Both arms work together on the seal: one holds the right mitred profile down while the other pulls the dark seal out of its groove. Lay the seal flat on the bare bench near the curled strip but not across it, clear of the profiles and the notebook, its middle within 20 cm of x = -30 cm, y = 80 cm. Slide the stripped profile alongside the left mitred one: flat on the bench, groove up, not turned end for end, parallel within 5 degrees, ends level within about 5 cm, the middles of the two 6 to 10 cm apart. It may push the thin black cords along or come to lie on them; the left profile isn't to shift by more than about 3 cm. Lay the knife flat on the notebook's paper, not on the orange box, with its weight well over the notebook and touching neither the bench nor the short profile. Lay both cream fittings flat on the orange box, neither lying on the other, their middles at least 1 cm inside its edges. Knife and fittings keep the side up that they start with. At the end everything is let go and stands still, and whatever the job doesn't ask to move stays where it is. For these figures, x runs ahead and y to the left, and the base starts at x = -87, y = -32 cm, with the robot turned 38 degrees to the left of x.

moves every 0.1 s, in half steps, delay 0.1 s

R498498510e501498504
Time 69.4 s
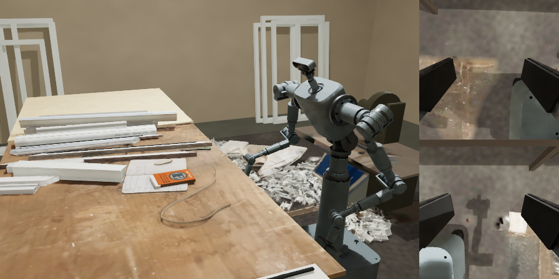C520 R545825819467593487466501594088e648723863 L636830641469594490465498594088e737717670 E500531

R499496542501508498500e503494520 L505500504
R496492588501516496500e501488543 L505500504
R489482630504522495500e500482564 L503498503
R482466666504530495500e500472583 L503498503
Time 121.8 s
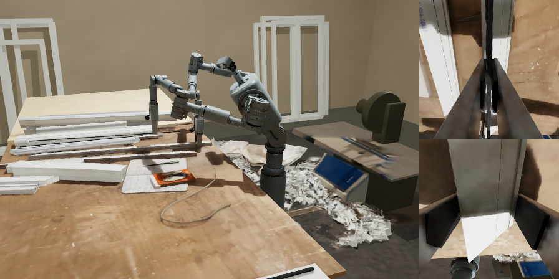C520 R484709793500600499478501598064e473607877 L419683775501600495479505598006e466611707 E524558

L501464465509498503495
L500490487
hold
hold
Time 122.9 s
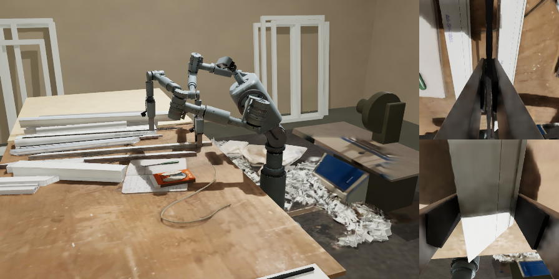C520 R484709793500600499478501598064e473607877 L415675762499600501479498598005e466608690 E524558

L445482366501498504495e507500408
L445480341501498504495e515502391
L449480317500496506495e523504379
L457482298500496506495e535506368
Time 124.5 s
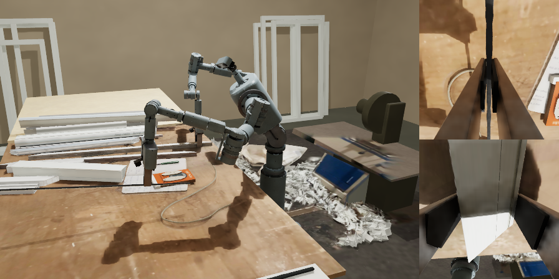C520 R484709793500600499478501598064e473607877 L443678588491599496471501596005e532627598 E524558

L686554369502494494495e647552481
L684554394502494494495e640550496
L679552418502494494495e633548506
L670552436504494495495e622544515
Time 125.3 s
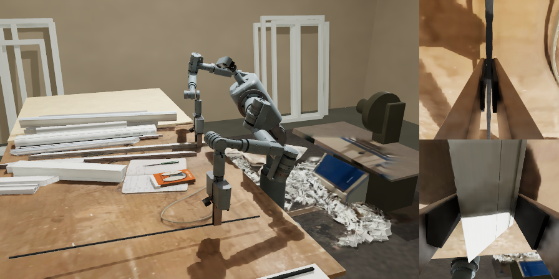C520 R484709793500600499478501598064e473607877 L512698553498600499466501594006e582646598 E524558

L567522495e539516515
L537512497e522510509
L513504498e508504503
hold
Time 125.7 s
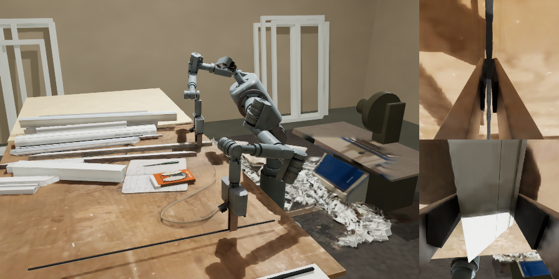C520 R484709793500600499478501598064e473607877 L524702551499600500465500594006e591649601 E524558

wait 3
L499512502
L499524502
L502520501
L502518501
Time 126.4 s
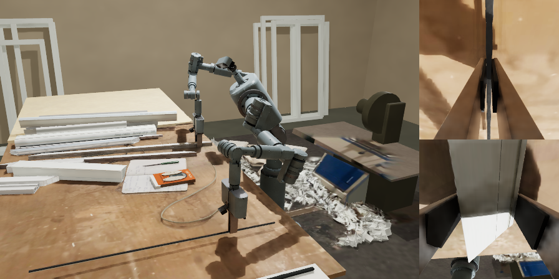C520 R484709793500600499478501598064e473607877 L524704551499600500466500594006e591649602 E524558

L500520500
L502516501
L502510501
L500504500501498498521
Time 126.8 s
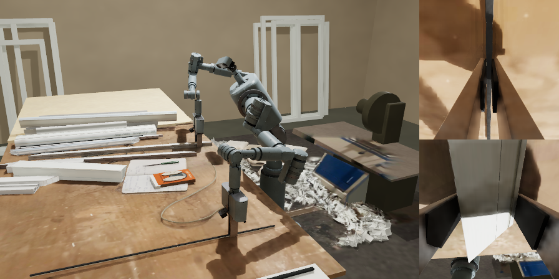C520 R484709793500600499478501598064e473607877 L524708551499600499466500594006e592650602 E524558

L500502500501498498521
L502500501500500500511
hold
hold
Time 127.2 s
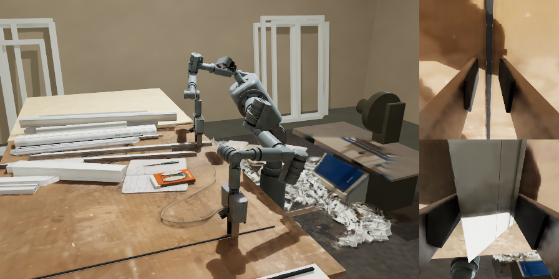C520 R484709793500600499478501598064e473607877 L524708551500600500465500594026e592650602 E524558

hold
L500482500
L500464500
L498452499
L498446499
L498450499
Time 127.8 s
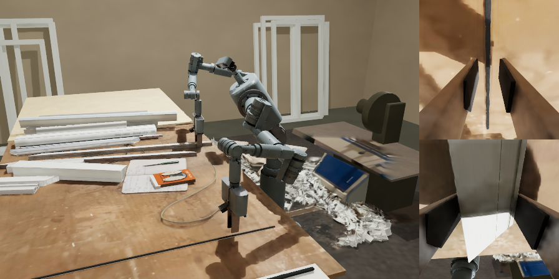C520 R484709793500600499478501598064e473607877 L524701552499600500465500594026e591649601 E524558

L499456497
L498476499
L498492499
hold
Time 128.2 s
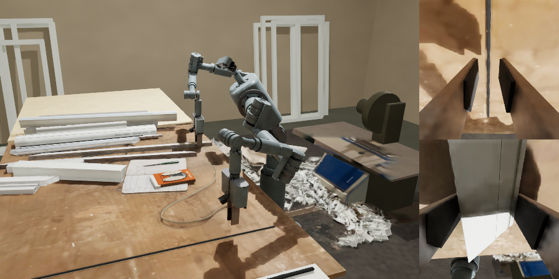C520 R484709793500600499478501598064e473607877 L524693551499600500465500594026e588648600 E524558

hold
R500498500500500500490
R500496500
R490498492
R482498484
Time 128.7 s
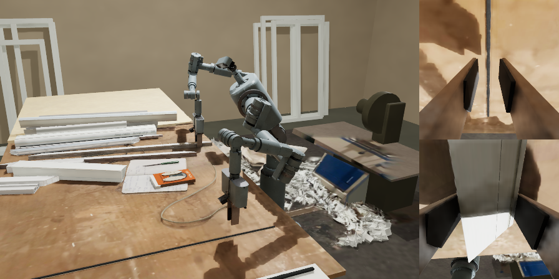C520 R483709793500600500478500598064e473607876 L524693551499600500465500594026e588648600 E524558

R479500480
R479500480
R479500480
R479500480
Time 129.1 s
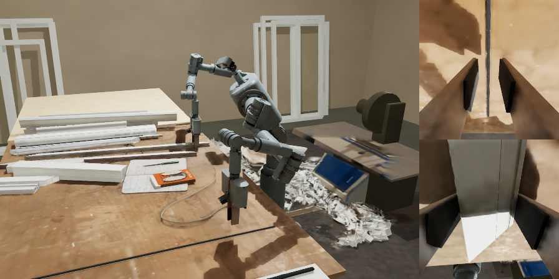C520 R479709789500600500479500598064e473608874 L524693551499600500465500594026e588648600 E524558

R479500480500502500490
R488500485e497518491
R488500485e497520491
R483500482
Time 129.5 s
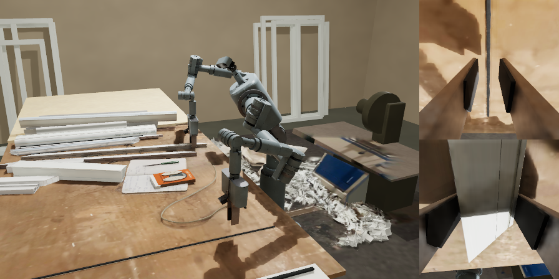C520 R475709786500600500480500598064e473610871 L524693551499600500465500594026e588648600 E524558

R479500480
R479498480
R479500480
R479500481
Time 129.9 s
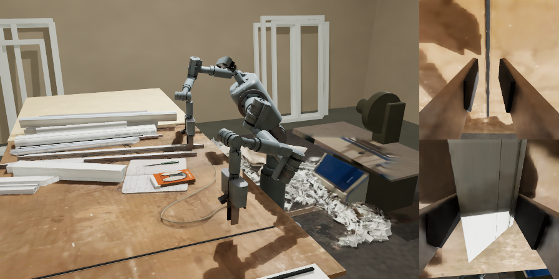C520 R471709783500600500481500598064e473612868 L523693551499600500465500594026e588648600 E524558

R480500479
R488500486e497520489
R488498486e497522491
R483500482
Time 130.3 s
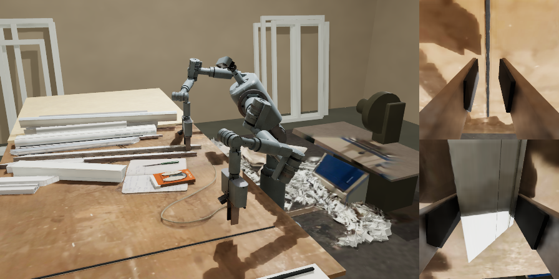C520 R467709779500600500481500598064e473615865 L523693551499600500465500594026e588648600 E524558

R479500481500500500490
R479500481
R480500479
R482500479
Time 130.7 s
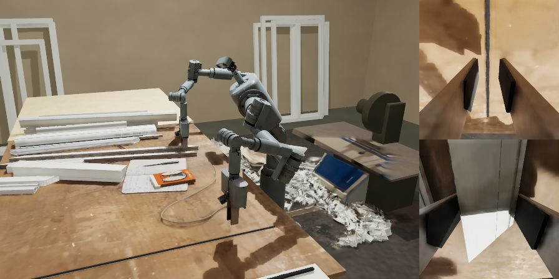C520 R462709776500600500482500598064e473617861 L523693551499600500465500594026e588648600 E524558

R484500484e501520485
R489500488e499520491
R493500489
R497498495500500500514
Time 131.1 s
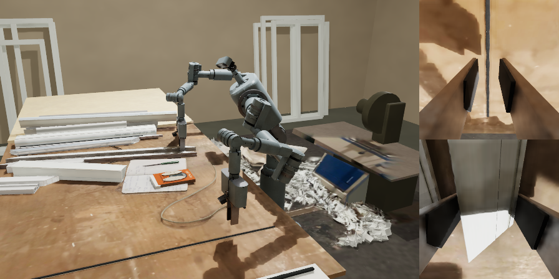C520 R459709773500600500482500598064e473620858 L523693551499600500465500594026e588648600 E524558

R500500500500498500510
hold
hold
hold
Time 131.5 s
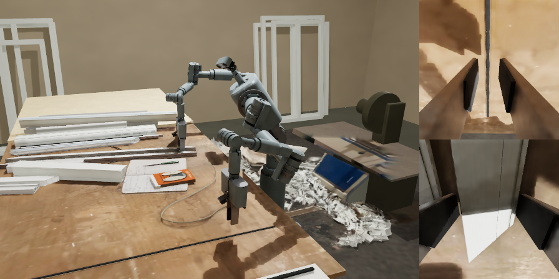C520 R459709772499600500481500598074e473620858 L523693551499600500465500594026e588648600 E524558

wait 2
R501480498
R501460498
R509436505
R520422515
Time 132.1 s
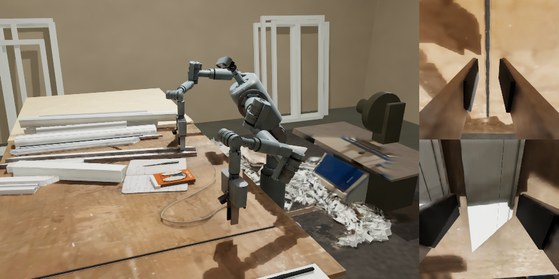C520 R460703772500600500481500598074e474617858 L523693551499600500465500594026e588648600 E524558

R537416529e500460538
R550416541e498460550
R529452526
R506486508
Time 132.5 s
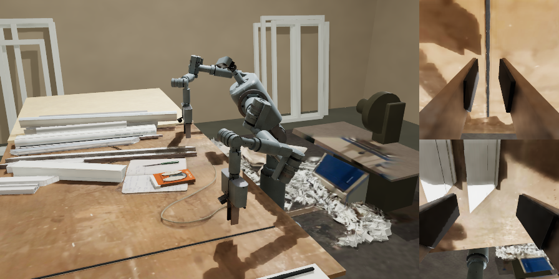C520 R468687778500600500481500598074e474609864 L523693551499600500465500594026e588648600 E524558

hold
hold
hold
hold
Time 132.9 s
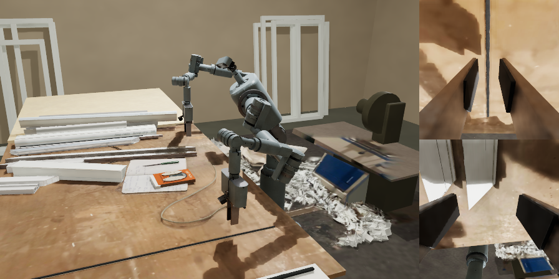C520 R468686779500600500481500598074e474608866 L523693551499600500465500594026e588648600 E524558

hold
hold
hold
hold
